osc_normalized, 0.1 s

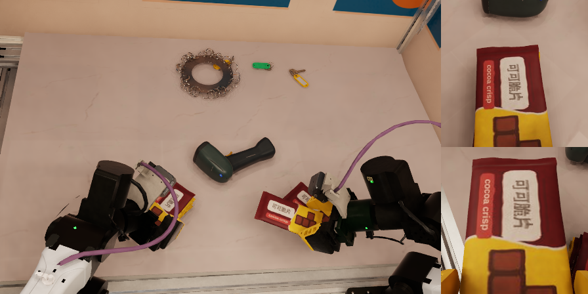R 139 -118 122, 29 67 -68, 90 -44 -5, 66. L 185 174 104, 54 -55 -64, -70 -71 2, 92. Camera -239 205 887, 58 -18 -80, -10 -98 14

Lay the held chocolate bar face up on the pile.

[-0.019, -0.011, -0.005, -0.008, 0.005, -0.019, 0.46, 0.000, 0.000, 0.000, 0.000, 0.000, 0.000, -1.00]
